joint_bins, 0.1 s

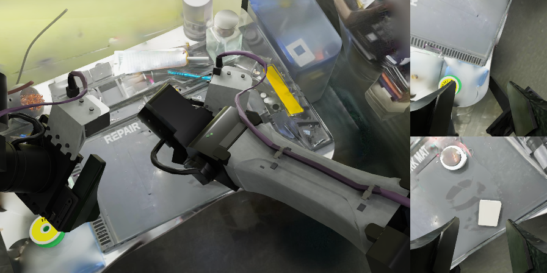R joints 43 110 80 -41 29 58, 338 -11 67, 54 -17 -83, -33 -94 -3, 62. L joints 0 83 71 -67 30 44, 261 190 154, 17 -50 -85, -74 -64 23, 69. Camera 53 35 806, 39 -4 -92, -11 -99 0

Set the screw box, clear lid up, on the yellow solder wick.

128 128 128 128 128 128 180 128 128 128 128 128 128 203
